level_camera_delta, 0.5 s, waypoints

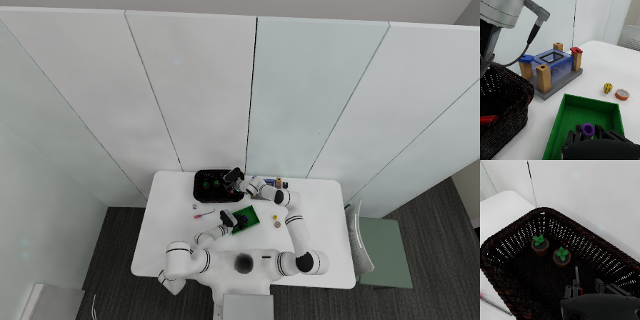R -44 1359 622, -39 82 41, 72 0 69, 26. L 44 1399 430, 62 61 50, 63 -1 -77, 20. Camera 1462, 1 86 50, 100 -1 0

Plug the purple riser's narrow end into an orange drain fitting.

R500500500500500501501 L498503501501500501480
